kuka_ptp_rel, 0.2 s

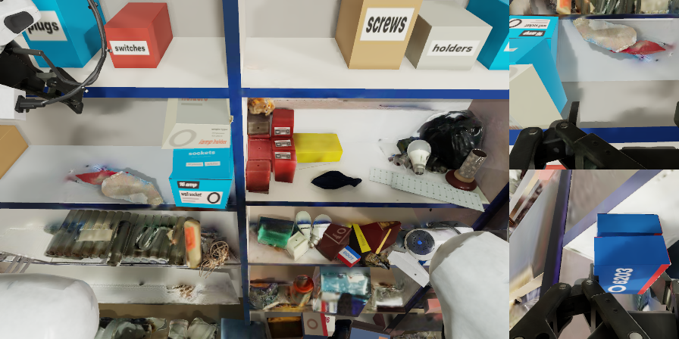R joints 118 -87 -153 -93 -158 139 136, 502 -610 42, 40 -48 -78, 77 64 0, 52. L joints 2 -63 8 -161 6 127 5, 349 365 736, 47 2 -88, 0 100 2, 88. Camera -110 -2 1035, 72 2 -69, 2 -100 0

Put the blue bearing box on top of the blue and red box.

R: PTP_REL {A1 0.62, A2 0.12, A3 -0.38, A4 0.25, A5 0.21, A6 0.14, A7 0.49}
R: GRIP(12.6)
